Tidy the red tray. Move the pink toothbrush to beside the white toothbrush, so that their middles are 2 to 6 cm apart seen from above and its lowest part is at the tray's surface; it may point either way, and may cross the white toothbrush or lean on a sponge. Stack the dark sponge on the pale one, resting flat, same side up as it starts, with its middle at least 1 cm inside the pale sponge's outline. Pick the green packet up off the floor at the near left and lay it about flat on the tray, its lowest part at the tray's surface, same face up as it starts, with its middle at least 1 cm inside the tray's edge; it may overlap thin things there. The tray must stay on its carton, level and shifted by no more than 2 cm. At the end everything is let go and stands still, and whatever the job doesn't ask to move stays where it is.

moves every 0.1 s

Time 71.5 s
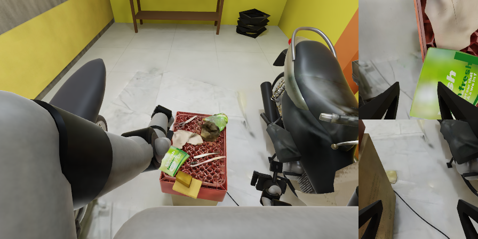C546 R601693348521556581597499476089e563611248 L481675378507598518595499470044e481576302

R498515490 L479496506
R499510495 L483499504499500501515
R500506498 L483499504499500501515
L480497506500500502509
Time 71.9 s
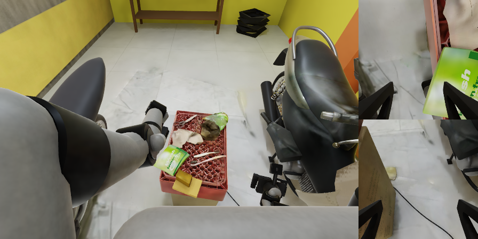C546 R600693346521556580597499476089e563611246 L475672381506598518595499469058e479574303

R499502499e499505497 L483498505
R498504497 L487499502
R499502498 L489499502
L489498504
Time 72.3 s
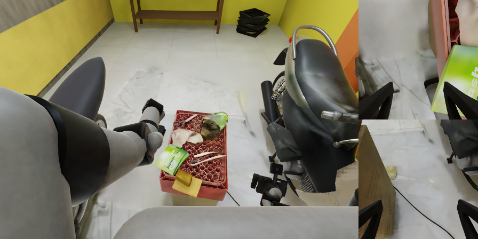C546 R600693346520557580597500475089e562611246 L472671381506598517595500469058e478574304

L488497505
L488498504
L490498504
L493499503
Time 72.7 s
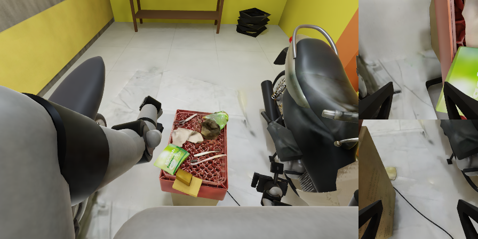C546 R600691346521557580597499475089e562611245 L470669382506598517595500469058e477573304

L495500500
L496500500
L496500500
L497500500
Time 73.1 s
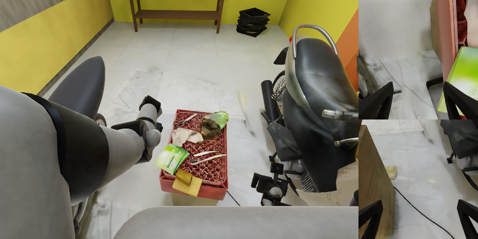C546 R600692346520557579597500475089e562611244 L469668382505598518595500469058e477573304

L498501500
hold
hold
hold
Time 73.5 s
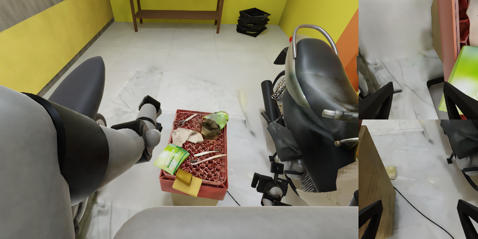C546 R600691346520557580597500475089e562611244 L468668382505598517595501469058e477573304

hold
hold
hold
hold
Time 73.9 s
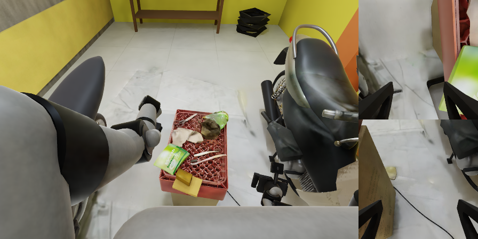C546 R600691346520557580597500475089e562611244 L468668382505598517595501469058e477573304

hold
hold
hold
hold
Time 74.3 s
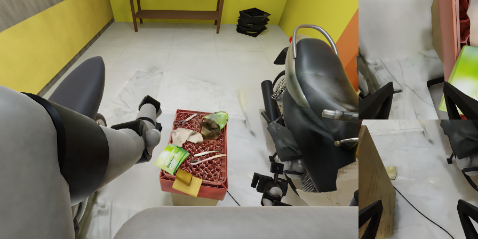C546 R600691346520557580597500475089e562611244 L468668382505598517595501469058e477573304

hold
hold
hold
hold
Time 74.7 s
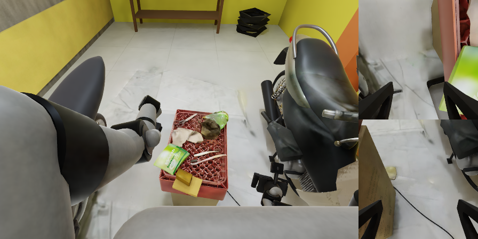C546 R600691346520557580597500475090e562611244 L468668382505598517595501469058e477573304

done
